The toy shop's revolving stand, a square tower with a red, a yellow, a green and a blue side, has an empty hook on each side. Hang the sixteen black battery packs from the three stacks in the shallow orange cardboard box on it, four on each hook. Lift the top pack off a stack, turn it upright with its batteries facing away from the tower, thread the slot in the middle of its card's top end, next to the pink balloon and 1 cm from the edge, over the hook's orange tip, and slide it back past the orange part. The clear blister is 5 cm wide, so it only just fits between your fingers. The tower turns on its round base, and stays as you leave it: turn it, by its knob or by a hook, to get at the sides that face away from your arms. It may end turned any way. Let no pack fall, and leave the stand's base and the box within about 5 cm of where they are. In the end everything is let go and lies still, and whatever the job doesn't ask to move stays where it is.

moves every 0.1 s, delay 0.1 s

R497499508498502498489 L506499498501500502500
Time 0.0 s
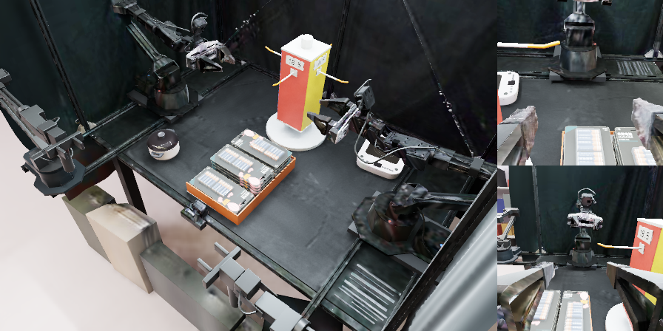C546 R544660460422497562438504422055 L484661516579499439439493421055

R495499515496503497489 L512498496502499503500
R492496528493506494482 L522495494505498505500
R491491537492508493488 L528491492506498506500
R494491528495506495494 L521492494504499504500
R498490529494507494488 L521490497505498504500
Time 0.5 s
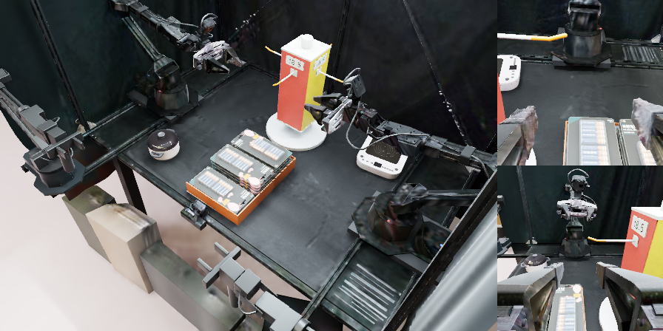C546 R542662469426509567433502426034 L490662514580509440441491420055

R500489534491508493488 L524488497507496506500
R502490532492508494493 L522488498507496505500
R509489531491508493488 L516490502506493504500
R515488532489509491489 L510493503505494505500
R512488524493506494494 L508491504504491502500
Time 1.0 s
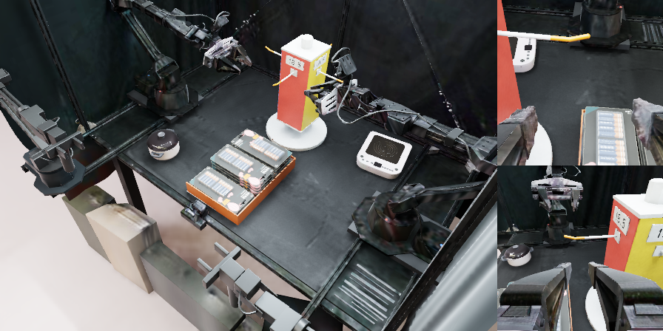C546 R543660482436527572426500433015 L498662514581523447447493416055

R508490514497504497500 L505491501503493499500
R513490515495504496488 L502491502504491496500
R523488522491505494488 L501492503506488494500
R525487523491506494500 L500492503506489494500
R528487520491506495500 L498494503505489493500
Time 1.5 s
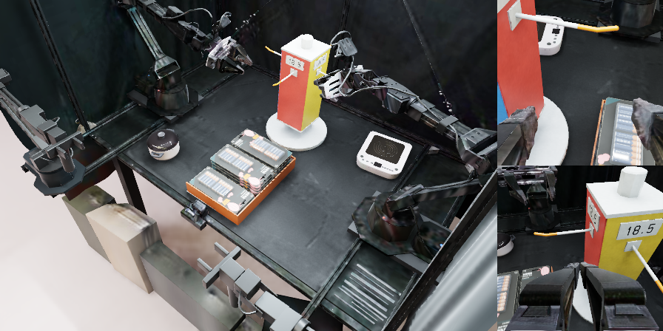C546 R551659491445543572420500440000 L499663515587528460460494409055

R530488518490505494500 L497496505502488493500
R530488517491504494500 L496498504501489493500
R532489517491504494500 L494503504502489493500
R533489517491504494500 L493506505502487493500
R531489514492504495500 L493505504502489493500
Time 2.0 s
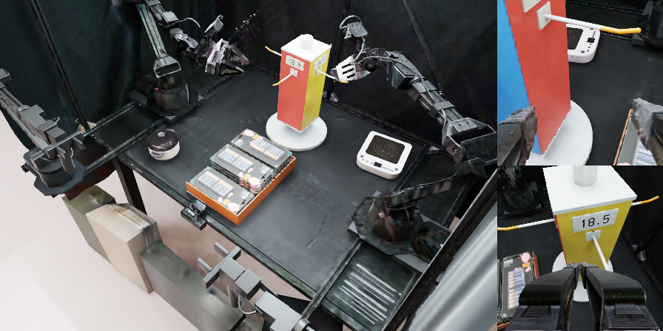C546 R564658498456560567416499445000 L497664517595522477476499403055

R533489514492504495500 L492505504501489493500
R533490513492503495500 L492506506501488492500
R532491512493503495500 L492505505501489492500
R529490511494503496500 L492505504501490493500
R523490508495502497500 L493504504500491493500
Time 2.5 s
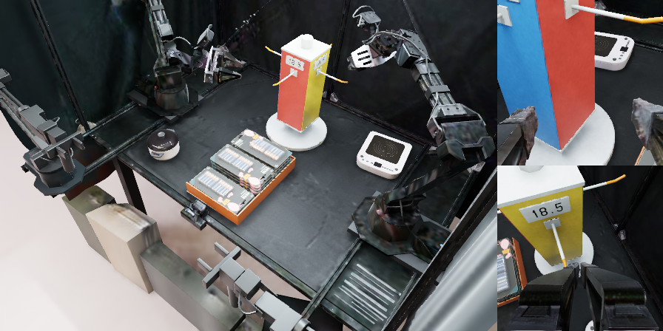C546 R577658504465572560413499450000 L494667518599514492491502400055

R521491507496502497500 L493504504500492494500
R517490506498501498500 L494502504501493494500
R512491505499500498500 L495500503500495495500
R510491504500500498500 L495501503500495496500
R508490503500500499500 L495501503500495496500
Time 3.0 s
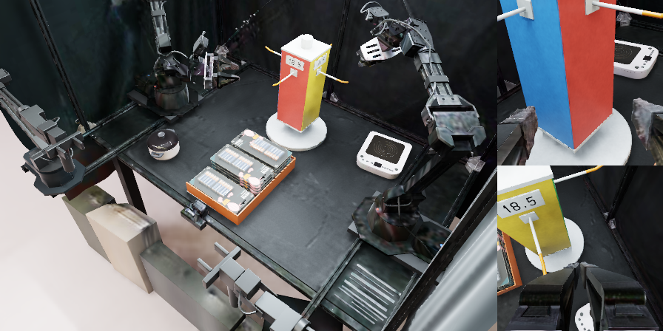C546 R586657507470579554412498453000 L491670519600507504504503400055

R509490503500501499500 L494501503500495495500
R509491502500501499500 L494500503499495495500
R508491502501500498500 L494501503499495496500
R506491502 L495501503500496496500
R504490501 L497499502500497497500
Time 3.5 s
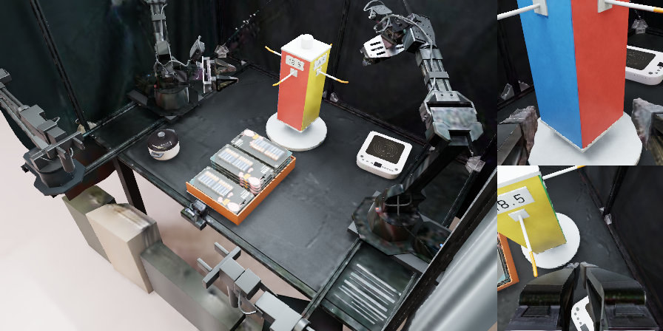C546 R589657508471581552411498454000 L489672520599503511511503401055

R502491500 L498497502
R501491500 L499496502
R500491500 L499495501
R500491500 L499496501
R500491500 L499496501
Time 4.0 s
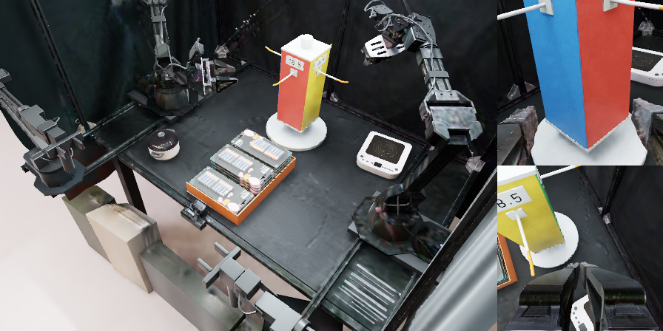C546 R590657508472581552411499454000 L489673520599501513513504401055

R500493499 L499496500
R500494499 L500498500
R500495499
R500496499
R500497499
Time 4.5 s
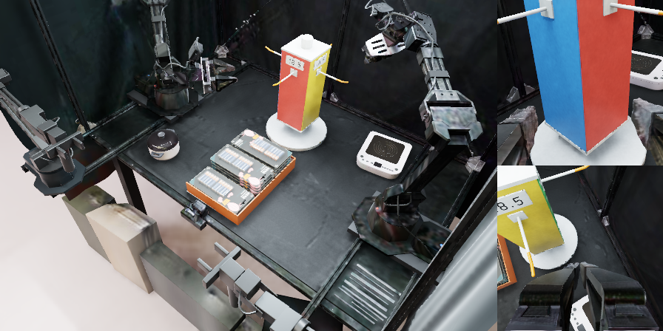C546 R590656509472580552411499454000 L489672520599500513513503401055

hold
hold
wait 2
R496506501 L500502495501501503500
R491511502499499500500 L501504490502502507500
R485519502 L501507484503503511500
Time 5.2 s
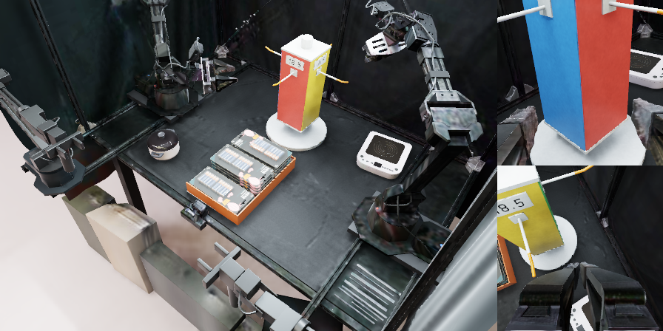C546 R590655509472580554411500454000 L489672519599502513513504401055

R480526501498497500500 L502509480503504513500
R477530501498497500500 L502511478503505515500
R477532502498497500500 L502511477503505515500
R477532501497497500500 L502511477504505515500
R478532501497497500500 L503511478504504515500
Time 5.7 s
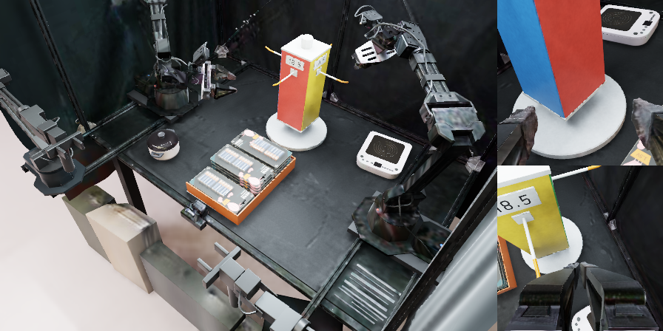C546 R583662510470579554413500451000 L489676511598521506504511401055

R480527495497498500500 L503512479504504515500
R482522490497500500500 L503512478503504515500
R480515481498501499500 L503511477503504515500
R478508474499502499500 L503511478503504515500
R475505471499502499500 L503510478503504515500
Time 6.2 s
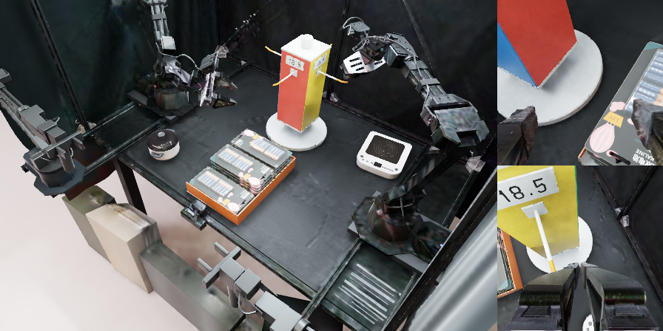C546 R576669507470580552412499452000 L490682502591542502494518402055

R474505472 L503510478503505515500
R474507474499500499500 L503510478502505515500
R474508477 L503510477502505515500
R475508481499500499500 L503510477502504515500
R476509484 L503510478502504515500
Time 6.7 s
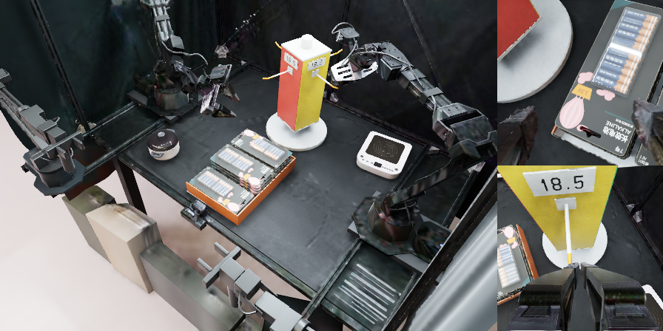C546 R566668497471579554411498455000 L491687493579561499482522404055

R479510487498500498500 L503510478502504515500
R480510488498500498500 L503509478501505515500
R482510490498499498500 L502509478501505515500
R483511491498499497500 L503508478501505514500
R485510493498499497500 L503508478501505514500
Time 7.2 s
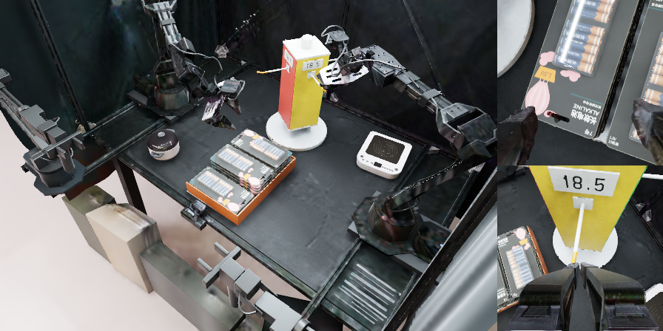C546 R558668493472579555410498456000 L491693484563578499470523407055

R485511494497499497500 L503508479501504515500
R486511494497499498500 L503508480501504515500
R487511495497499498500 L503507481500504515500
R488511496498499498500 L503507481500505514500
R488511495498499498500 L503506481500505514500
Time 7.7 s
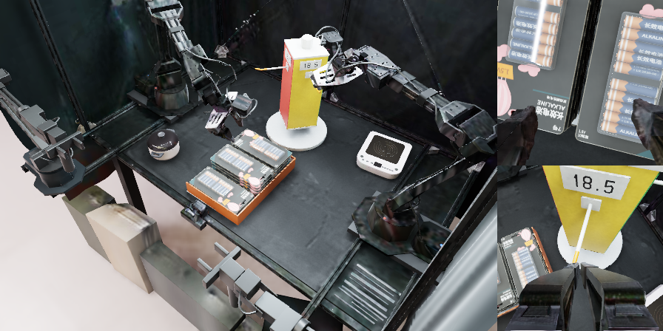C546 R554668492472579555410498457000 L492699476544590499458519411055

R496506493497499497500 L503506482500505514500
R502501491497498497500 L503505483500505514500
R510495490498498498500 L503505484500505514500
R514490490499498499500 L502505484500505514500
R523482492 L502505486500505515500
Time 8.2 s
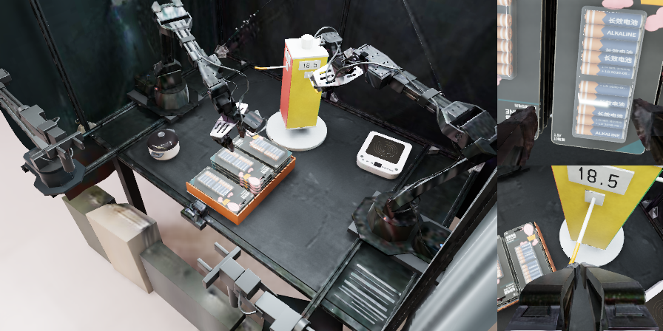C546 R554666488472580553411498455000 L492705470522597501447513416055

R527480493 L503503487499505513500
R520485496 L503500490498503509500
R517488496 L503498491498502507500
R515489497 L502497492498503507500
R515489497 L503497492498503507500
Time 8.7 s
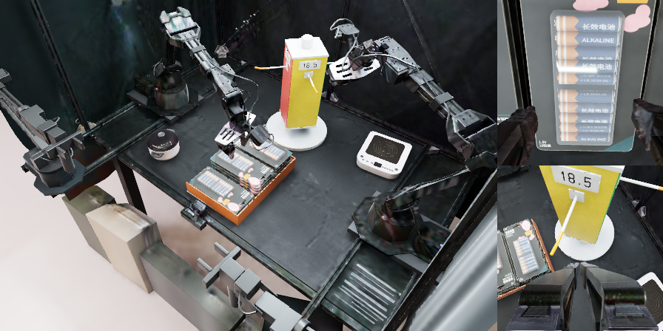C546 R564659485472580553411499455000 L492709467505600503440506420055

R513492499 L503496494498502506500
R509494499 L504498495497501503500
R507497500 L504499496497500501500
R505498500 L505500497496500500500
R504499500 L504501498497500499500
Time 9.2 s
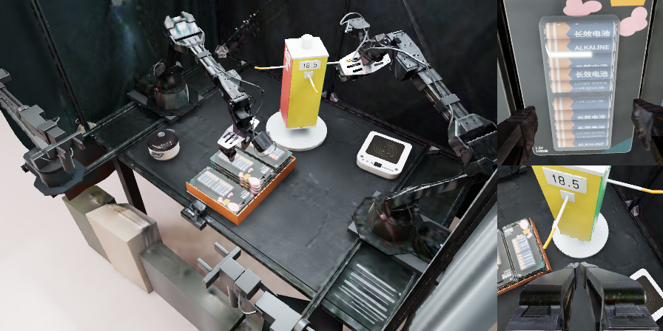C546 R568655484472580553411499455000 L492712466498600504438502421055

R504499500 L504501499497500499500
R505499501 L503503499
R504499501 L503502500
R502501502 L502498500
R500503502 L502497500
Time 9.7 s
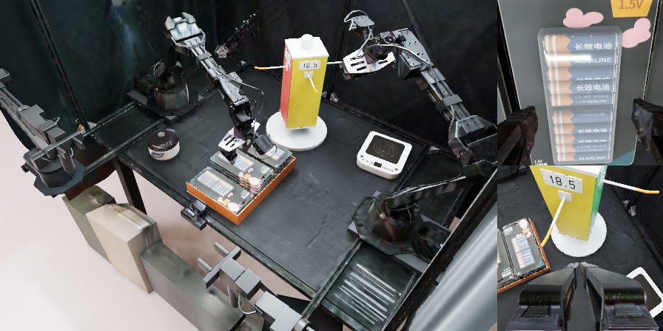C546 R570653483472580553411499455000 L493715465499600504438502422055

R500504502 L502495500
R500502502 L502495500
R500503502 L503495500
R500503502 L502495500
R500503502 L501495499
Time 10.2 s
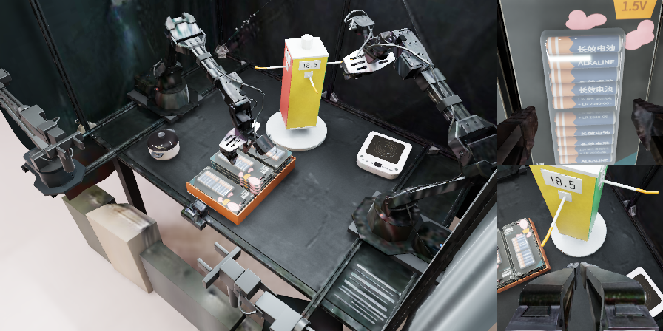C546 R570653483472580553411499455000 L493715466499600503438502422055

R500502502 L500495499
L500496499
L500496499
L500496500
L500498500
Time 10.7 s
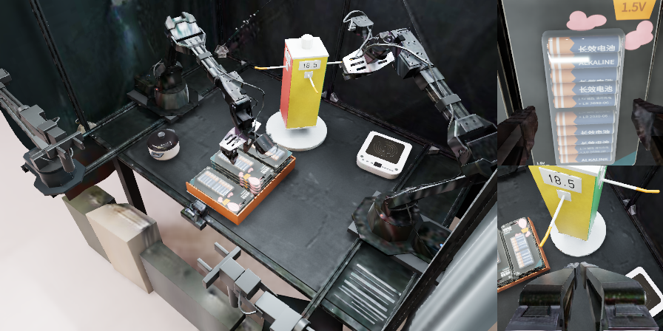C546 R570653484472580553411499455000 L494714466499600502438501421055

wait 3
L503506498
L505510497500502500500
L505512497
L504512498
L503511498
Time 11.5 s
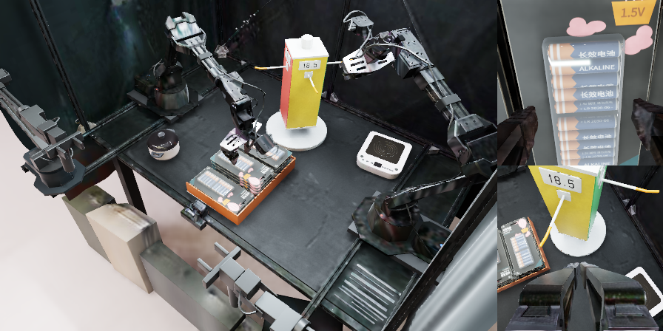C546 R570653484472580553411499455000 L494715465499600501437500423055

L502511498
L501513499
L501515499
L500516500
L499517501
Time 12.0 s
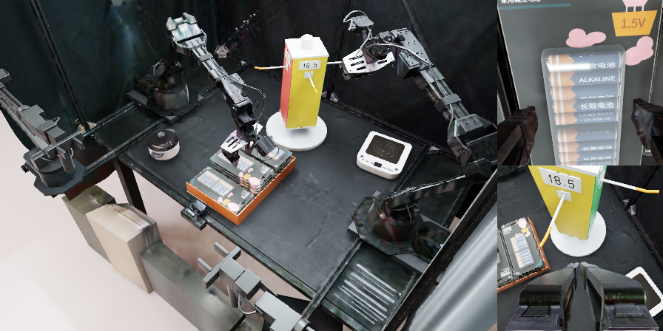C546 R570653484472580553411499455000 L495717464500600500437500423055

L499516501
L499516501
L499514501
L499512502
L499510502
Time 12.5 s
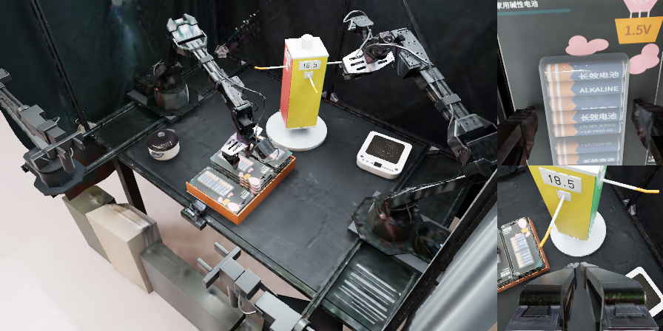C546 R570653484472580553411499455000 L495719464500600500437500423055

L499510501
L499509501
L499509501
L500507501
L500504500
L500502500
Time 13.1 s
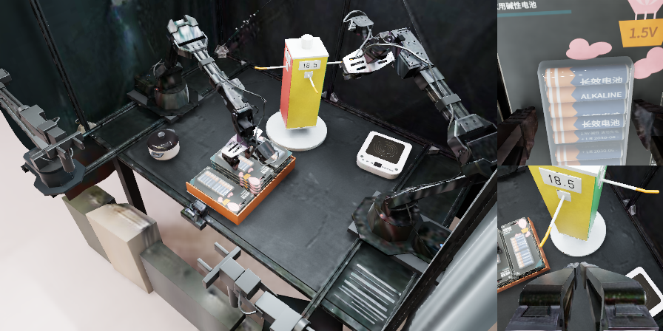C546 R570653484472580553411499455000 L495721465499600501437501423055

L500502501
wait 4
L500502500500500500481
L500502500500500500481
L500502501500500500488
L500502500500500500488
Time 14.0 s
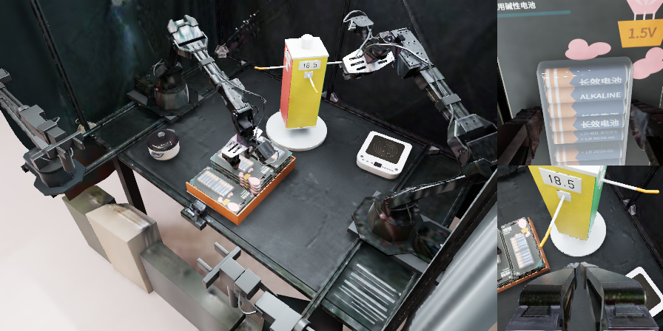C546 R570653484472580553411499455000 L495721464499600501437500423049

L500502500500500500488
L500496500
L500490500
L499478500
L500467499
L502459498498499497490
L503454499497498494490
L503456502495496487490
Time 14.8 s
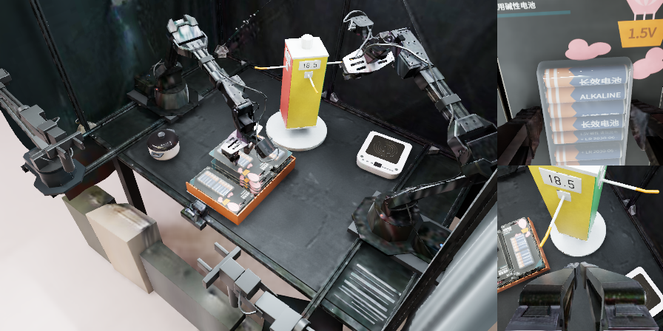C546 R570653484472580553411499455000 L494716466498600505437502422049

L501462505494494481490
L499469510494493478490
L496473512494494478490
L498475516494494477490
L498476518494494477490
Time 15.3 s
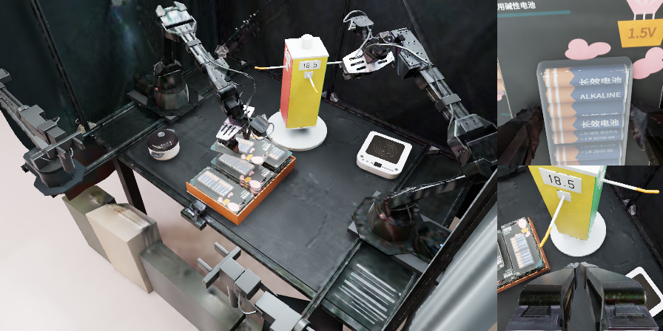C546 R570653484472580553411499455000 L495706471523597501448513416049

L498477520495494477490
L498477522495494477490
L498478524495494477490
L498479525495495478490
L498480525495495478490
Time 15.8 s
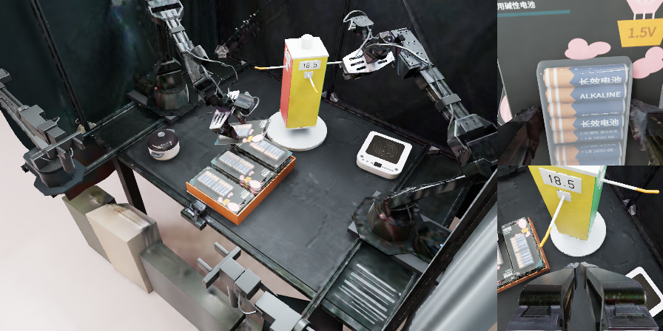C546 R570653484472580553411499455000 L495699481553585500464523409049

L497481526495495478490
L498481527495495477490
L498482527495496477490
L498484528495495477490
L498484528495495478490
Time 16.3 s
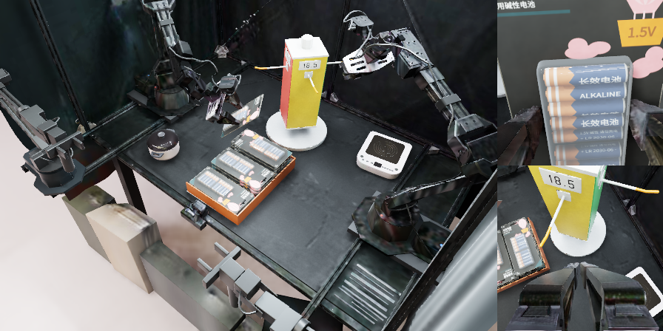C546 R570653484472580553411499455000 L494693493577564501482524405049

L499486528495495478490
L499487528495494478490
L500488528495494478490
L502490527495494478490
L504492526494494478490
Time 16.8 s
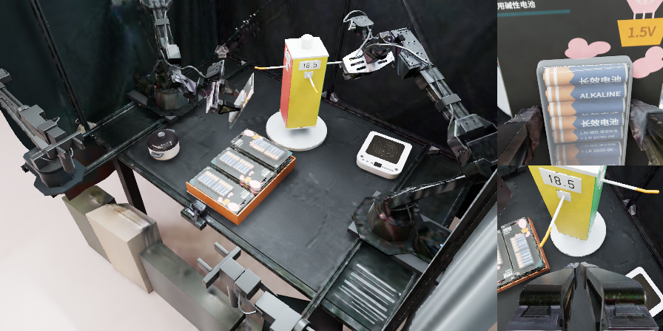C546 R570653484472580553411499455000 L493689506592538506499517402049

L505494525494494479490
L503497515497497486490
L504499513498496486490
L506501513497496486490
L506501514498495486490
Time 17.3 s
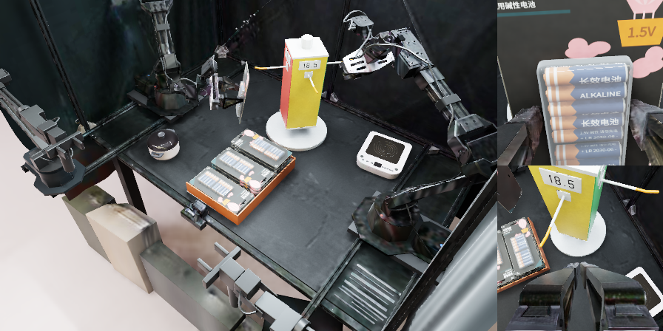C546 R570653484472580553411499455000 L495688514598517510509507401049

L507501511500497490490
L508500507501498493490
L509500504501499495490
L508500504501499496490
L508500504500499496490
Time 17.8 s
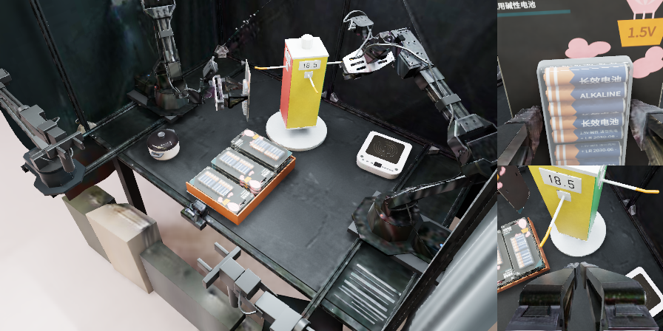C546 R570653484472580553411499455000 L498688518599505515514503401049

L508500504500499496490
L506500503500499497490
L503500502
hold
hold
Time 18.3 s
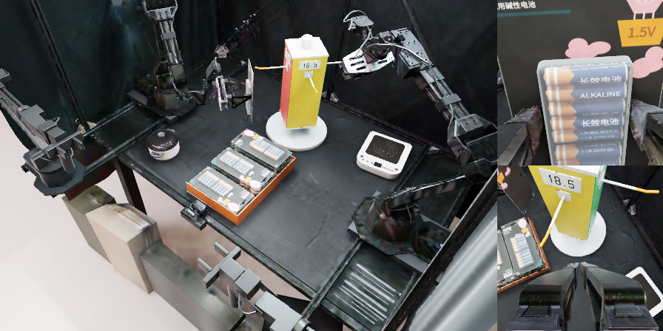C546 R570653484472580553411499455000 L501689519599503516516502401049

hold
hold
hold
hold
hold
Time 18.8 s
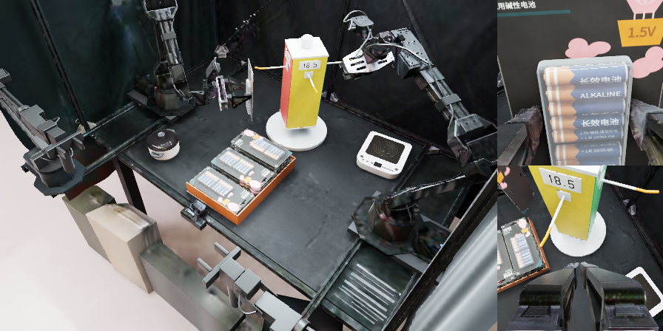C546 R570653484472580553411499455000 L501688519599502516516502401049

hold
L503500500
L506500501
L508500501
L508500500500500499490
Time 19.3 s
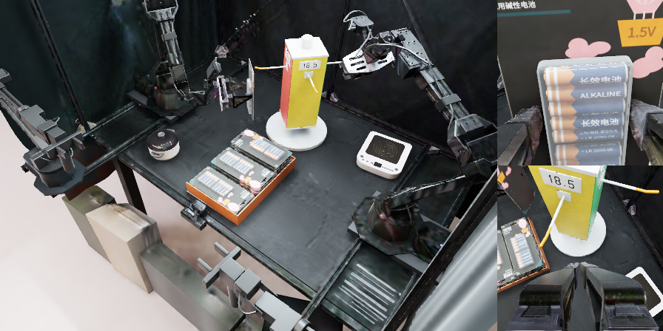C546 R570653484472580553411499455000 L502688520599501516516502401049

L507499499
L507500498
L508500498
L509500498
L509500498
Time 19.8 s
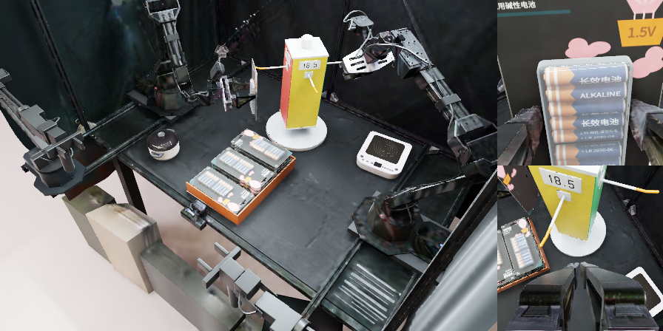C546 R570653484472580553411499455000 L504690521599500516516503401049

L510500497
L510500498
L508500497
L508499498
L509498498
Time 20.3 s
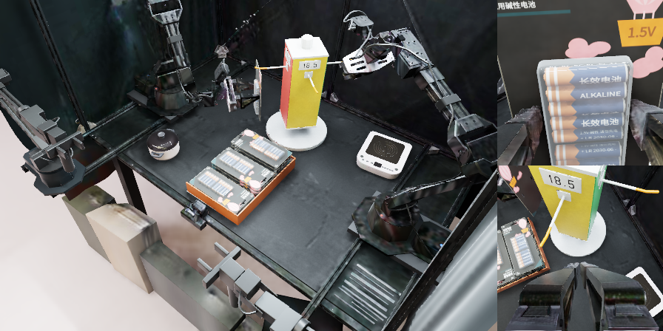C546 R570653484472580553411499455000 L508690521599500516516503401049

L510498498
L510498498
L510498498
L509497498
L510497498
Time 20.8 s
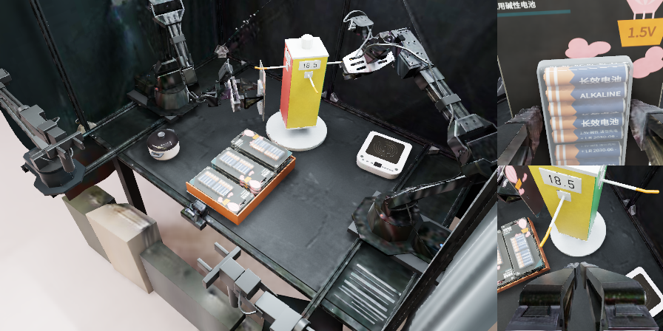C546 R570653484472580553411499455000 L511691522599501516516503401049

L510497497
L510496498
L510497498
L511497498
L511497498
